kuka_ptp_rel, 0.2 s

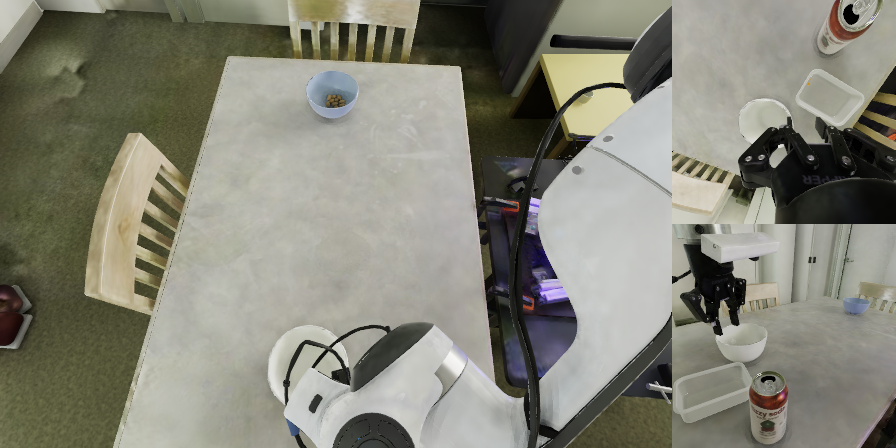R joints 30 31 9 -101 -15 129 28, 522 386 154, 3 -11 -99, -30 95 -12, 46. Camera 540 395 852, 4 -45 -89, -100 -7 0

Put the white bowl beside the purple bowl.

PTP_REL {A1 0.10, A2 2.29, A3 -0.66, A4 3.27, A5 0.16, A6 -1.22, A7 0.84}
GRIP(46.4)
